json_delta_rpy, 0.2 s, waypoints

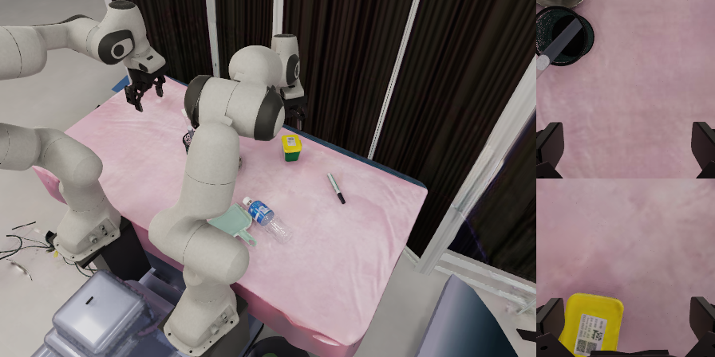R 592 -114 187, -16 -18 -97, -80 60 2, 85. L 330 257 312, 0 0 -100, -100 -2 0, 85. Camera -312 -667 1160, 53 37 -76, 58 -82 0

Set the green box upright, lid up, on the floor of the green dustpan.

{"right": {"position": {"x": 66.2, "y": 22.9, "z": -41.6}, "rotation": {"roll": -3.8, "pitch": 1.4, "yaw": -7.8}}}
